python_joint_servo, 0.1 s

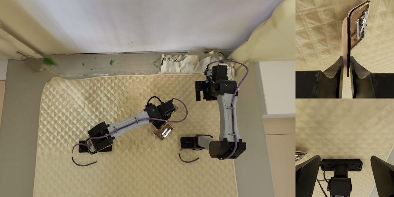R joints -5 83 80 -77 -1 -5, 242 -329 187, 16 0 -99, 0 -100 0, 86. L joints -66 114 92 -55 16 -20, 106 -78 97, -17 -31 -94, -71 -62 33, 10. Camera 70 -11 1111, 19 -1 -98, -3 -100 0
right.servo_j([-0.087, 1.457, 1.389, -1.341, -0.019, -0.080])
right.gripper.move(0.086)
left.servo_j([-1.156, 1.993, 1.602, -0.959, 0.279, -0.352])
left.gripper.move(0.010)

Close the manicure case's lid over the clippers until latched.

right.gripper.move(0.087)
left.servo_j([-1.224, 2.062, 1.663, -1.113, 0.071, -0.280])
left.gripper.move(0.000)
